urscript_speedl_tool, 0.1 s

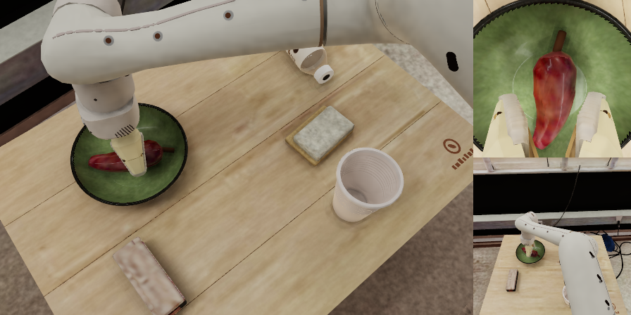R -184 646 348, 0 100 0, 35 0 -94, 71. Camera 704, 1 89 46, 100 -1 0

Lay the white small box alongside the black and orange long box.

speedl(in_tool([0.082, 0.023, -0.102, -0.01, 0.02, -0.16]), a=5)
rq_move(130)
